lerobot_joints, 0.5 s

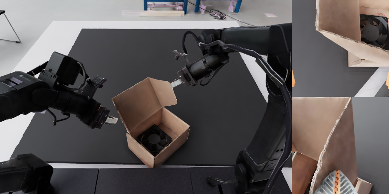R joints 16 96 69 -53 -52 -42, 294 -88 180, -4 79 -61, 83 -31 -46, 0. L joints -29 50 37 -38 18 7, 186 112 170, 35 -57 -74, -73 -66 17, 82. Camera -215 -9 624, 72 0 -69, -1 -100 -1
{"right_j1.pos": 15.7, "right_j2.pos": 96.5, "right_j3.pos": 69.4, "right_j4.pos": -53.5, "right_j5.pos": -51.9, "right_j6.pos": -41.6, "right_grip.pos": 0, "left_j1.pos": -29.4, "left_j2.pos": 49.7, "left_j3.pos": 37.2, "left_j4.pos": -38.0, "left_j5.pos": 18.3, "left_j6.pos": 6.5, "left_grip.pos": 91}

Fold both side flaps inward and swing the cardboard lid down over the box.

{"right_j1.pos": 21.5, "right_j2.pos": 92.4, "right_j3.pos": 62.8, "right_j4.pos": -45.6, "right_j5.pos": -52.2, "right_j6.pos": -31.9, "right_grip.pos": 0, "left_j1.pos": -34.5, "left_j2.pos": 62.3, "left_j3.pos": 42.2, "left_j4.pos": -28.9, "left_j5.pos": 14.5, "left_j6.pos": 1.9, "left_grip.pos": 68}
